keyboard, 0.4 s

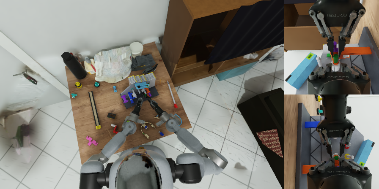R 23 1147 421, -63 -2 78, 3 -100 0, 12. L 2 1146 451, 36 -1 93, -1 100 1, 25. Camera 1264, -1 93 36, 100 1 0

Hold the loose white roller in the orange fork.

R> a2 w4 x12 L> x25
